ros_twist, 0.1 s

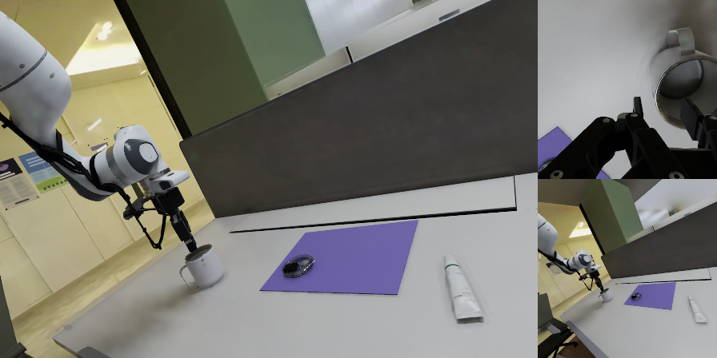R 532 309 136, -1 -1 -100, 59 81 -2, 42. Camera 111 -434 382, 72 66 -20, 55 -73 -40

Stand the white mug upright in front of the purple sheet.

twist: {linear: {x: 0.002, y: 0.001, z: -0.073}, angular: {x: 0.00, y: 0.00, z: 0.00}}
gripper: {position: 0.042}
